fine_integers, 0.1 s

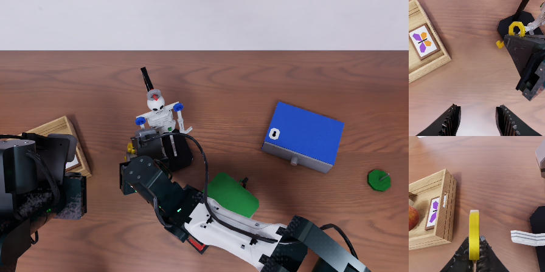R 357 171 130, 70 56 -45, 39 -82 -42, 4. L 258 236 253, 57 -4 -82, -6 -100 0, 23. Camera 74 -4 803, 44 1 -90, 0 -100 -1
35651,17146,13022,-22571,-2143,-11691,426,25828,23629,25292,29772,-917,9333,2295

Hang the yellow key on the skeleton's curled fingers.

35760,16853,12727,-22650,-2145,-11653,0,25828,23630,25292,29777,-909,9337,2252
